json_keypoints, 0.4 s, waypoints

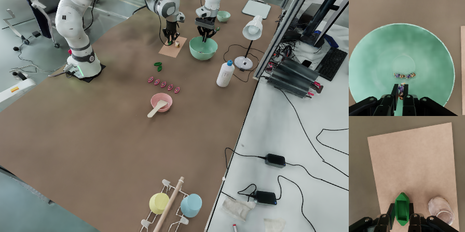R 302 19 21, -1 0 -100, 100 1 -1, 26. L 563 17 130, -1 0 -100, -100 -2 1, 11. Camera 861 -1142 883, -21 53 -82, 89 45 6
{"right": {"points": [302.6, 19.1, 140.9, 278.9, 18.6, 21.0, 325.0, 19.0, 20.7]}, "left": {"points": [563.4, 17.2, 249.9, 547.0, 16.9, 130.0, 578.3, 17.4, 129.8]}}

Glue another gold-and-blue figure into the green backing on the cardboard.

{"right": {"points": [301.3, 17.4, 142.0, 272.3, 16.7, 22.2, 329.0, 17.7, 21.8]}, "left": {"points": [565.5, 16.7, 249.6, 554.6, 15.9, 129.7, 574.6, 16.3, 129.5]}}
